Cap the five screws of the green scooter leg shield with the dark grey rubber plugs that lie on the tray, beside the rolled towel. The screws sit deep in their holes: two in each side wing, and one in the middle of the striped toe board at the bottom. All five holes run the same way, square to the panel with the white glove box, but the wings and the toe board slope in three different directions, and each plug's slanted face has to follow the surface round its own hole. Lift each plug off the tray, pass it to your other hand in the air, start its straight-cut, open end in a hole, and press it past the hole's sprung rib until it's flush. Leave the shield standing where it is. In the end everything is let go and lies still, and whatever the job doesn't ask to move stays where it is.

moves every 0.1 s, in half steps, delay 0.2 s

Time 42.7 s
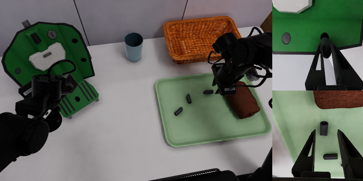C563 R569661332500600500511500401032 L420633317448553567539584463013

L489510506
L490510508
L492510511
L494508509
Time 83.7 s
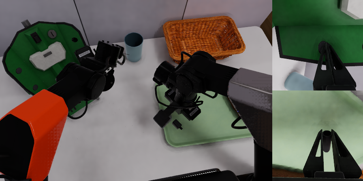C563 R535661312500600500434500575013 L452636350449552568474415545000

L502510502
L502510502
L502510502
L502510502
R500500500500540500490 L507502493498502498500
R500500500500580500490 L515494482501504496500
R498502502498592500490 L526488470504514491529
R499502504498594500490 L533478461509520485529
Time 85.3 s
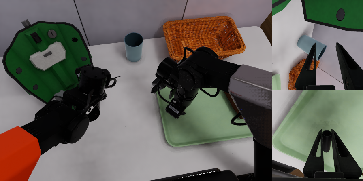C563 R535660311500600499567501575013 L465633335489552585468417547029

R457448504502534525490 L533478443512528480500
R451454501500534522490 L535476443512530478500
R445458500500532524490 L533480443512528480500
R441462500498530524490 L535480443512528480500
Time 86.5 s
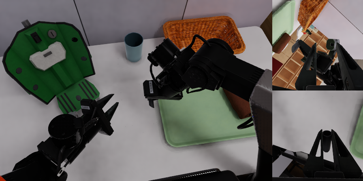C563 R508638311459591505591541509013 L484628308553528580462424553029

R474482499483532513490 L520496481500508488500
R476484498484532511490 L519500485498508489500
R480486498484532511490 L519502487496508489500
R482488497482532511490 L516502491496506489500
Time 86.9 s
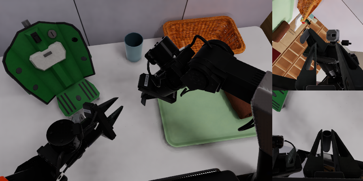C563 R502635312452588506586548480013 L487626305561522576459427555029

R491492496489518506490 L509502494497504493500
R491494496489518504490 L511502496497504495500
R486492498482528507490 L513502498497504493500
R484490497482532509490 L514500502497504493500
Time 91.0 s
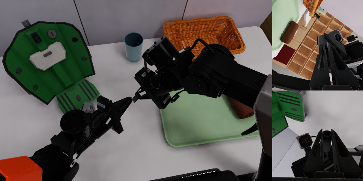C563 R498632312446584507563545437013 L495629309568521570475417549006

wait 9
L500502498500500500524
L498500498500500500524
L494492491494496489515
R506510503499502494490 L490476488491492480500
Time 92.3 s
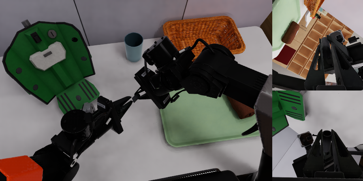C563 R497631311445583507562547437013 L495631309568523570476417550021

R506512503499502494490 L492476488495494483500
R504510503 L492470490497494483500
R502510500 L492472490495494483500
R502508500 L493474493500496488500
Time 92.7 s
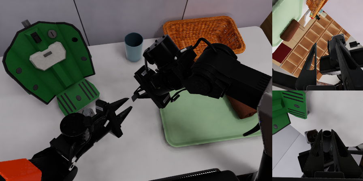C563 R497629311444583508562548438013 L494632307568524570468424557029

R502506500 L493474493500496488500
L492476490495494483500
L495474495497494485500
L500476500502496490500
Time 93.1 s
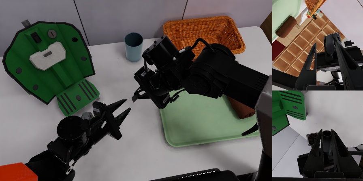C563 R497631311445583508562547437013 L492631306567523570461430560029

L504478503503498492500
L504482503505498495500
L501482504505498495500
L502482502505498495500
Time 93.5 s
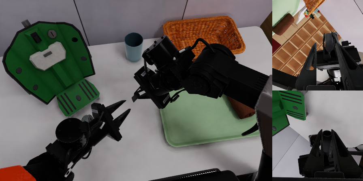C563 R497631312445583508562547437013 L492630305567522571458433561029

L502482502505498497500
L502482502505498497500
L500482502505500495500
L500486502
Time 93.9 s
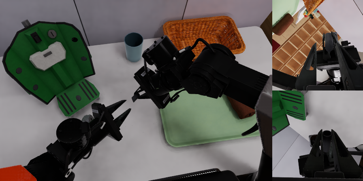C563 R497631312445583508562547437013 L492630305567522571457433561029

L498492502
L498496502
hold
hold
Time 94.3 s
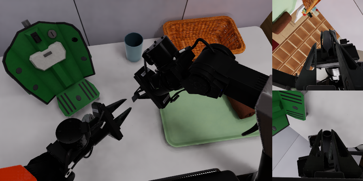C563 R497631312445583508562547437013 L493629305567520571456433560029

L503500507505502505500
L508502510510504510500
L510504514510504510500
L510510514508504510500
L510510514505502505500
L512510514
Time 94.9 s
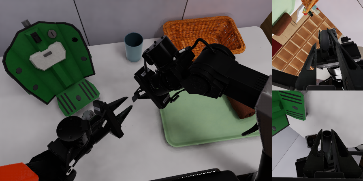C563 R497631312445583508562547437013 L494628307568518571461427556029

L510508510
L509506508
L506506503500500502496
L504506503
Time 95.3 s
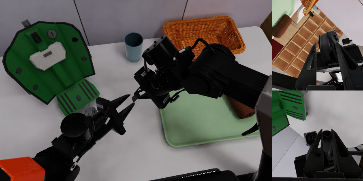C563 R497631312445583508562547437013 L495628309568518571462426555029

L504506501498500502479
L504504501500500502481
L504504501500500502490
L502502500500500500494
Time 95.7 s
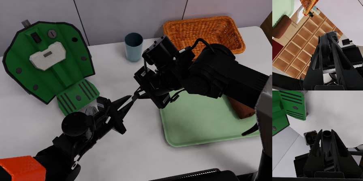C563 R497631312445583508562547437013 L495628309568518571461426555017

L502504500500500500494
L502504500500500500494
hold
hold
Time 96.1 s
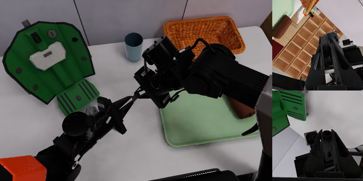C563 R497631312446584508562547437013 L496629309568518571462426555013

hold
R498500500500500502520
R498500500500500502521
R506504509500500500516 L492494488
R514506523 L484488477500500502490
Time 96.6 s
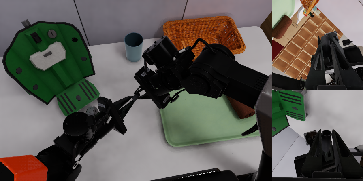C563 R497631312446584507563546437023 L496629310568518571462426555013

R518506524 L462478483496488509490
R521504520 L448466497495476515490
R528502513 L444450516497470518490
R543498512 L445444533497468516490
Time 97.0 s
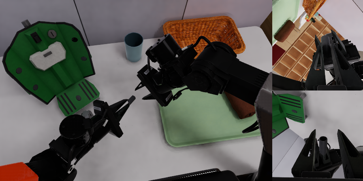C563 R499632314446584507563546437032 L493630308564524573463426557013

R549494509 L448450543497468518490
R546488502 L449458548495466519490
R543486500 L450462552493466519490
R541486499 L452466554493468519490
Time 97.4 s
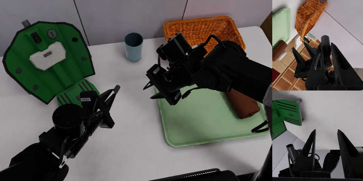C563 R506634315447584506563544437032 L481623314540536584461423551013

R537488498 L453474557491468519490
R531490499 L453482559488468520490
R526490501 L455484561488466520490
R524492500 L454486563488466520490
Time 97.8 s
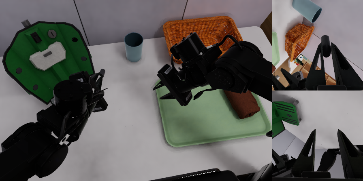C563 R513633314447584506563545437032 L473617323517543588461421547013

R522492500 L461490558489470518490
R522494502 L464496554489472518490
R520494504 L469500547491478519490
R518496501 L474502544491482517490
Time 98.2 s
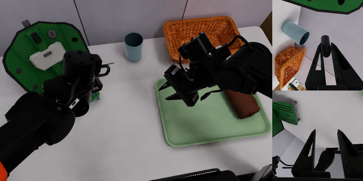C563 R517632313446584506563545437032 L463613335488550586462418543013

R514496500 L477506537491486515490
R514496500 L480506533492488513490
R514496502 L481508525492490513490
R514496502 L484508522492492511490
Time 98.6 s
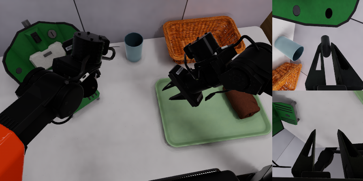C563 R520632313446584507563546437032 L459612342473552581466416543013

R512496502 L487508518494494511490
R512496502 L487508516494496509490
R514498502 L487508514494496509490
R514498502 L485508514494496509490
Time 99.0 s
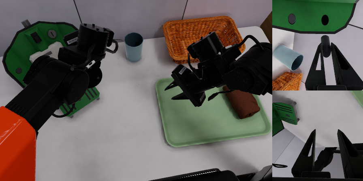C563 R521631313446584507563546437032 L457613345466553578469416544013

R514498500 L487510514495498505490
R512498500 L488512512
R510498502 L490508508
R506498501 L493502503
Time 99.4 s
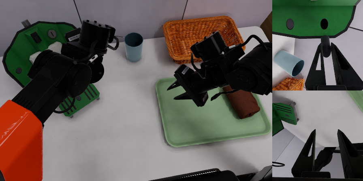C563 R523631313446584507563546437032 L456614348462553576473415546013

R504498503 L496500501
R504498503 L494498501
R504498503 L494498501
L494498501
hold
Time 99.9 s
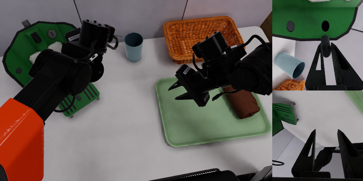C563 R524631313446584507563546437032 L455615349462554575473416547013

hold
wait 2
L497504504500500502490
L495506507497502504490
L492508509
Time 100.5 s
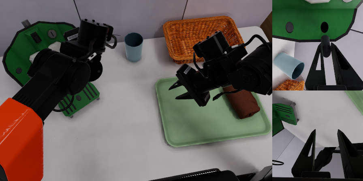C563 R524631313446584507562546437032 L454615349462554575473416547013

L490510510497502504490
L492510513
L492512513497502504490
L492514513
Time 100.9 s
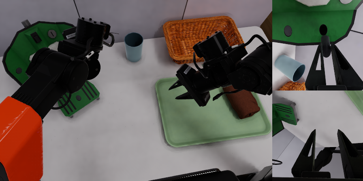C563 R524631313446584507562546437032 L453615350462554575476416548013

L492514513
L494514513
L496514513
L496514513
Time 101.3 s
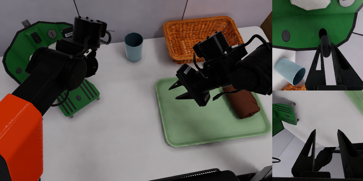C563 R524631313446584507562546437032 L451617352462554575477416549013

L496514513
L496512513
L496512513
L494512513
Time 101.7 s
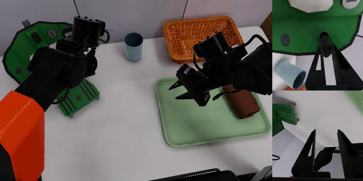C563 R524631313446584507562546437032 L450619355461554575478416550013

L492510513
L494508509
L497506506
L499504504
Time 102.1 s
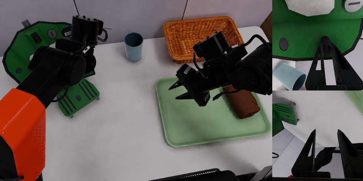C563 R524631313446584507562546437032 L449620356461554574478416550013

L502502502
hold
hold
L502500502500500500514
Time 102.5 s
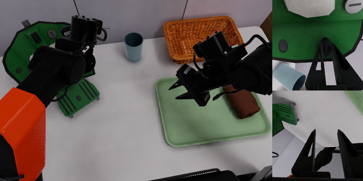C563 R524631313446584507562546437032 L448621357461554574478416550013

L502500500500500500510
L505498495500500500507
L508492489
L511488486
L515486482
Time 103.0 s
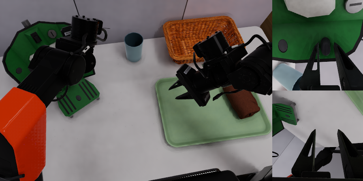C563 R524631313446584507562546437032 L449621357461554574478416550023

L511488486500500500495
L508492491500500500495
L500498502500500500480
L494506509500500500482
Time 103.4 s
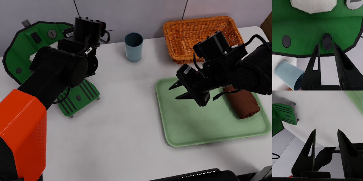C563 R524631313446584507562546437032 L450620355461555574478416550020

L492508513500500500493
L490512512
L493510507
L493508507
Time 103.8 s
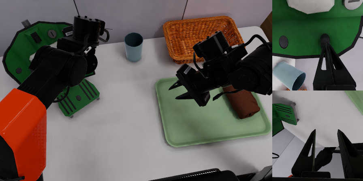C563 R524631313446584507562546437032 L450620356461554575478416549000

L492512511
L492512511
L492514511
L492514511
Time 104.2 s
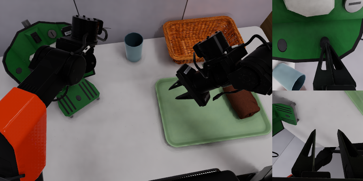C563 R524631313446584507562546437032 L449621357461554575478416549000

L494512509
L495510507
L495510505
L495510505
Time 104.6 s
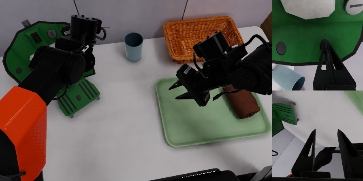C563 R524631313446584507562546437032 L448622358461554575478416549000

L497510506
L497510506
L495512505
L495512503
L495512505
L495510505
L497510506
L497510506
L495512503
L501506496
L504496489
L513482472498500500532
L522468457500500500532
L531454451502502500524
L532448447502502498506
